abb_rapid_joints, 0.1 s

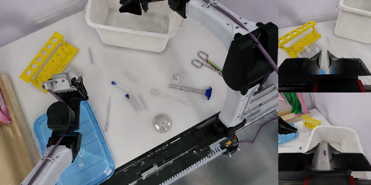R joints 0 118 96 -1 -59 -18, 541 -171 215, 48 85 -19, 87 -50 -3, 27. L joints -30 99 39 47 -8 -5, 416 94 112, 91 -35 -22, -35 -93 7, 23. Camera 141 -27 741, 19 -9 -98, -47 -88 -1
T_ROB_R: MoveAbsJ [-0.4,118.4,96.1,-0.5,-59.0,-18.5], vmax, fine, tool0;
T_ROB_R: g_MoveTo 27.1;
T_ROB_L: MoveAbsJ [-29.6,98.7,39.5,46.6,-8.0,-5.4], vmax, fine, tool0;
T_ROB_L: g_MoveTo 22.5;

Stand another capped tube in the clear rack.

T_ROB_R: g_MoveTo 28.3;
T_ROB_L: MoveAbsJ [-36.0,97.8,50.4,20.8,-22.6,-18.5], vmax, fine, tool0;
T_ROB_L: g_MoveTo 23.3;
